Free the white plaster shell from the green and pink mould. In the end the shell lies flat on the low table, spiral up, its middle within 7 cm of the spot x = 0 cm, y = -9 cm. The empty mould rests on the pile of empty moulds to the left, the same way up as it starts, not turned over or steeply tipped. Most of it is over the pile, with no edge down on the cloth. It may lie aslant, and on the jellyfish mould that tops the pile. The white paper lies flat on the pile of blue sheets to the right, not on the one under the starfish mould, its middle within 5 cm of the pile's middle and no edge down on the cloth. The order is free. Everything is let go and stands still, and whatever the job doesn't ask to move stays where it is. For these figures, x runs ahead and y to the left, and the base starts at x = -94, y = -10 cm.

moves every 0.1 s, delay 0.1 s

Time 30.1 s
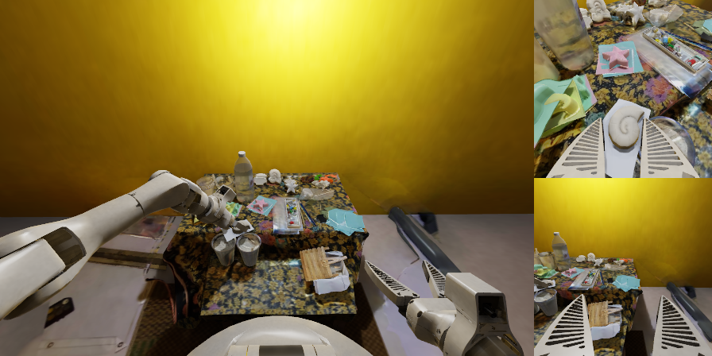C533 R576614328502535594600499498119e552566167 L474665409533582546580501441061e410564301 E500533

L501500499500500500488
L501500499500500500488
L500500500500500500488
L499500500500500500494
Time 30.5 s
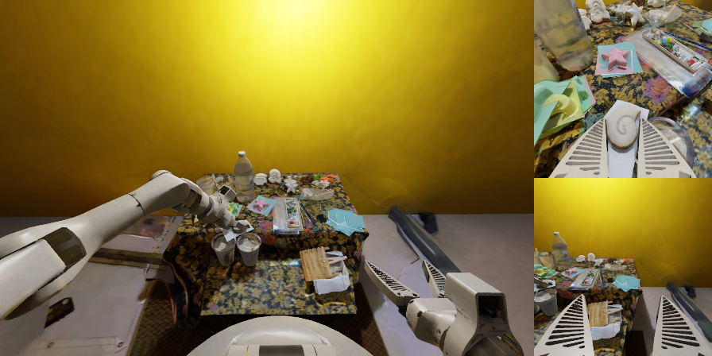C533 R576614328502535594600499498119e552566167 L475665409533582546580501440053e410564301 E500533

L499500500500500500494
L500500500500500500494
L500500500500500500504
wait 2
R499502505500497494460 L500493500
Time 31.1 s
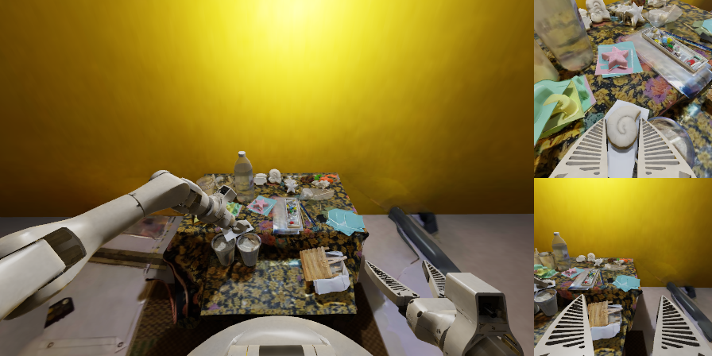C533 R576614328502535594600499498119e553566167 L474665409533582546580501440053e410564301 E500533

R498504509500493488460 L500485500
R497505511499492487460 L505475495
R496504510499492488460 L509469491
R497502508500494491460 L510474490
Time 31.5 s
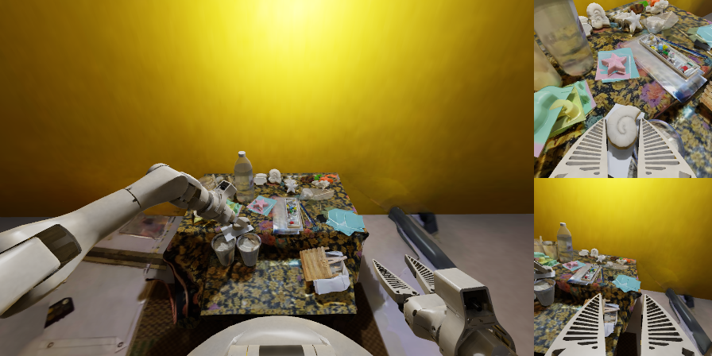C533 R575615331500536593599485506054e558570168 L476658408534582546580500441053e409563300 E500533

R498502508500495491482 L515490483500499501500
R499504508500494490500 L522500476
R498503509500494490500 L528507469
R498503508500494490500 L528507469499500500500
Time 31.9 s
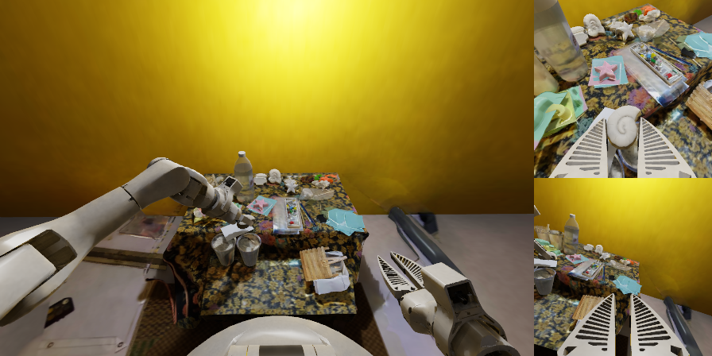C533 R574616334497536593595472514024e565574170 L482652402532582547581502442053e407565298 E500533

R497503508500494490500 L529506470499499499500
R498504508499494490500 L530507469
R498504509499494490500 L529508469e504511496
R499503509500494490500 L529507469499500500500e504508498
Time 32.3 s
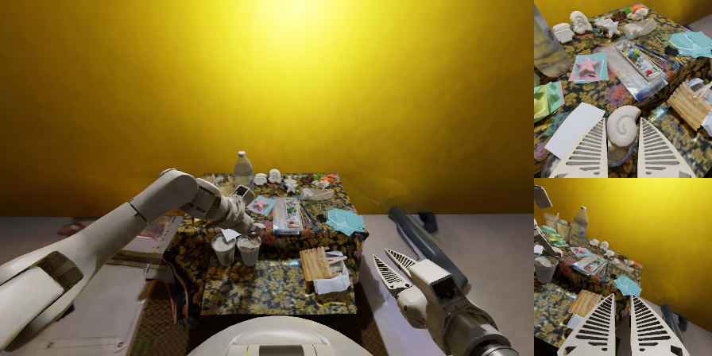C533 R573618337494537593589460522024e572577173 L493654391532582547582500443053e409573294 E500533

R499503509500494490500 L526502475
R499503508500494490500 L527504475500499500500
R499503509500494490500 L529507472
R499503508500494490500 L529509471499499500500e509512497
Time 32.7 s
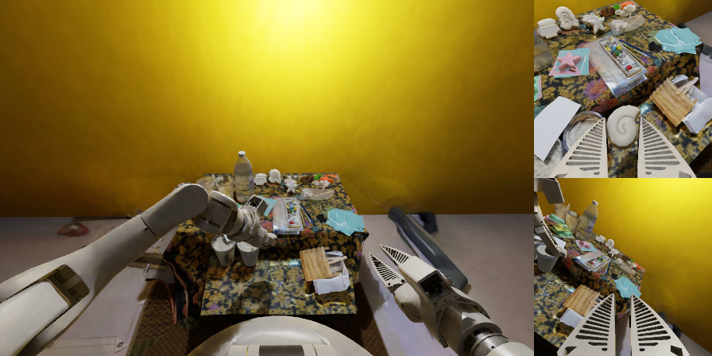C533 R572619340492539592581449529024e579580176 L503655381531582548583501444053e412578293 E500533

R499503509500494489500 L525517475e507510497
R499503509500494489500 L520523482
R498503508500495490500 L516527484501499499500
R498503508499495490500 L512532486
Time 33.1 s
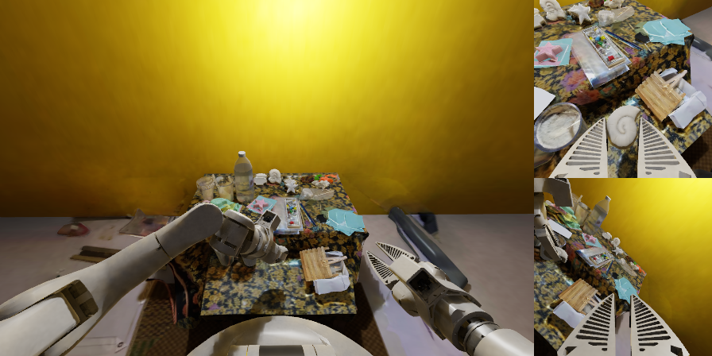C533 R572620343490540591570438535024e587582180 L511662372530582548584501445052e415582291 E500533

R497504508499494490500 L507536489
R497503509500494490500 L503538493
R498503508500494491500 L502538494
R498503508500494491500 L502535496
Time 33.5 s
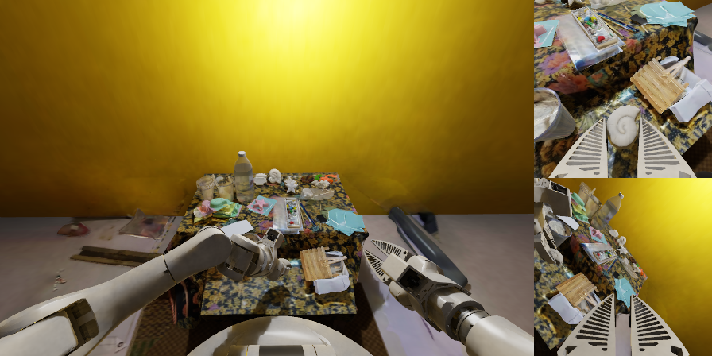C533 R570622346489542590559430540024e594584184 L514676369531582548584501445052e417587288 E500533

R500502507500495492500 L502530496
R500502506500497493500 L502524497
R501502508500496491500 L502520497
R499503508500495491500 L502516498
